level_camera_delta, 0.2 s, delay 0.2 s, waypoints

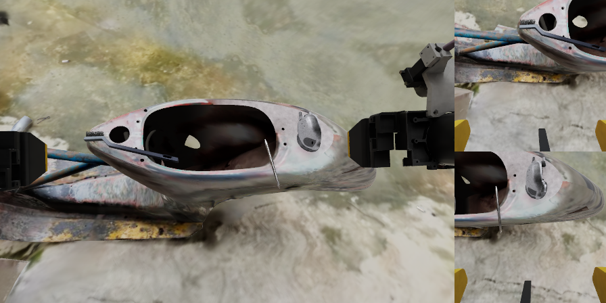R 248 304 187, -5 87 48, 100 1 8, 94. L -290 302 148, -4 88 47, 100 2 5, 94. Camera 1168, 3 88 48, 100 -4 0

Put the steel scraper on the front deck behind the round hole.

R492520505500500500491 L508517513502487500492
